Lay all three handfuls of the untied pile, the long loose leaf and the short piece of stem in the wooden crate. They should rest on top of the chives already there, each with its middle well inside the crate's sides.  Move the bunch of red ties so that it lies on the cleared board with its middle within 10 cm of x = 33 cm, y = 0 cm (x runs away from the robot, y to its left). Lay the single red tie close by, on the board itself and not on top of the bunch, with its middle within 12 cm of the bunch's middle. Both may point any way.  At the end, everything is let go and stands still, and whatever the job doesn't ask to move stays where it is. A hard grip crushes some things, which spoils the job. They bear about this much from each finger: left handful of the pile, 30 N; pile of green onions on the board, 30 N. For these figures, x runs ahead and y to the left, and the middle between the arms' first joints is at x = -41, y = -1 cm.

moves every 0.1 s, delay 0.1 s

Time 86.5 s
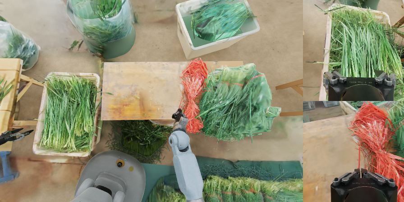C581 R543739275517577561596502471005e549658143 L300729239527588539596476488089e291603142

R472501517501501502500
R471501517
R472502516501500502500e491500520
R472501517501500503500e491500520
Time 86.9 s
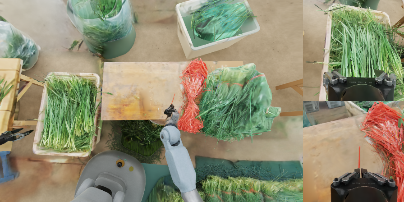C581 R530739282515577562595506470005e545660150 L300729239527588539596476488089e291603142

R474500516
R473500517501501502500
R472501517
R473502516500501502500
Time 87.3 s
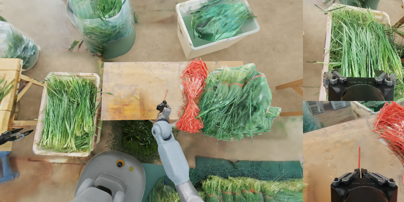C581 R520739289513577563595508470005e541661158 L300729239527588539596476488089e291603142

R472501517500501502500
R473500517501501502500
R473501517501501502500
R473502516500501502500
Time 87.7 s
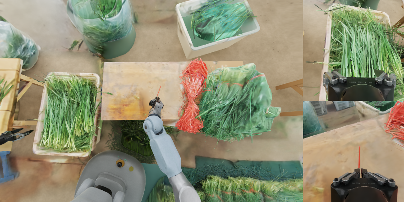C581 R506739296511577563595512469005e534663167 L300729239527588539596476488089e291603142

R473502517501501502500
R474502517501502502500
R474503516500502502500
R473501517500501502500
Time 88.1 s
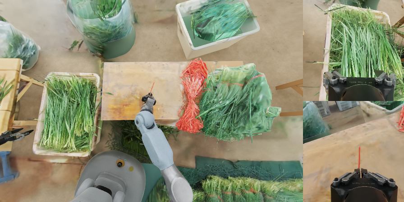C581 R493739303509576564594515468005e526665174 L300729239527588539596476488089e291603142

R474501517501501502500
R474501517501501502500
R474502516500501502500
R474502517500501502500e475510514
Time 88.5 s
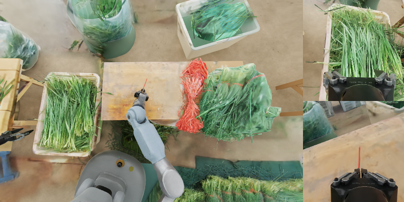C581 R480739310507576565593518468005e517667181 L300729239527588539596476488089e291603142

R477507516501502502500e474512512
R478514514
R489525508
R499533503
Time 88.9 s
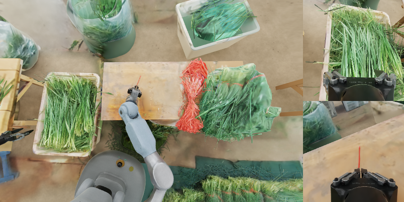C581 R470742316506575566592521468005e508671186 L300729239527588539596476488089e291603142

R507533499
R504526499
R502512501500500501514
R502506500500500500513
